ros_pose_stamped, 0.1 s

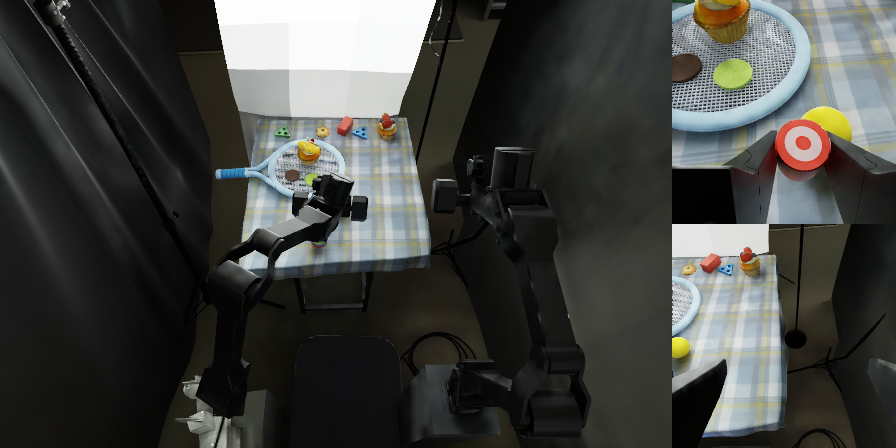R 352 -253 283, 76 1 -65, -2 -100 -3, 86. L 482 30 70, 76 -6 -64, -9 -100 -2, 23. Camera -132 23 927, 53 0 -85, -1 -100 0
right_pose: {position: {x: 0.3520, y: -0.2535, z: 0.2833}, orientation: {x: -0.907, y: 0.015, z: -0.421, w: 0.011}}
right_gripper: {position: 0.0860}
left_pose: {position: {x: 0.4823, y: 0.0298, z: 0.0702}, orientation: {x: 0.905, y: -0.046, z: 0.423, w: 0.013}}
left_gripper: {position: 0.0229}

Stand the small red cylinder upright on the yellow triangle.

right_pose: {position: {x: 0.3520, y: -0.2535, z: 0.2835}, orientation: {x: -0.907, y: 0.015, z: -0.421, w: 0.010}}
left_pose: {position: {x: 0.4652, y: 0.0781, z: 0.0562}, orientation: {x: 0.904, y: -0.010, z: 0.427, w: -0.001}}
left_gripper: {position: 0.0123}
